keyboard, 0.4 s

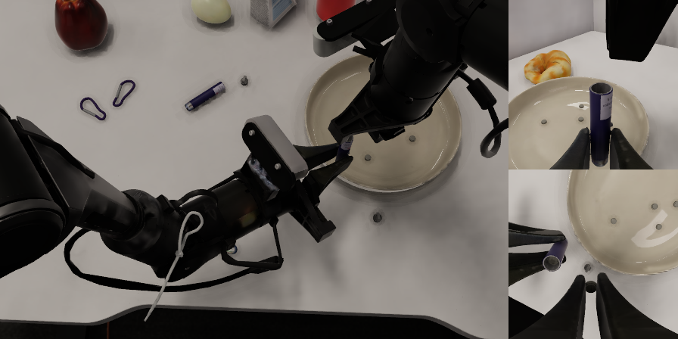R 119 547 295, -7 99 9, 85 1 52, 7. L 80 608 287, 81 25 53, 55 0 -84, 12. Camera 715, -2 91 41, 100 2 0

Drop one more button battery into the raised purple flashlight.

R> a9 f2 s5 x7 L> x12
